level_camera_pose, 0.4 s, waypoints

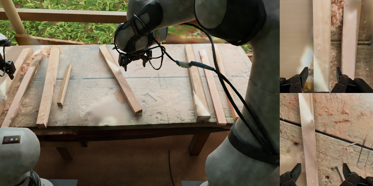R -13 660 729, -5 99 10, 94 2 34, 89. L -644 725 721, -2 100 1, 100 2 2, 64. Camera 797, 1 75 66, 100 -2 0
R497665432495599510594502534089 L339681430498600501600502502064

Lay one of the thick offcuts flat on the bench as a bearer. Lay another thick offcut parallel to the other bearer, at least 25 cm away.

R484674441498600504592500538089 L338682433500600500600500501064
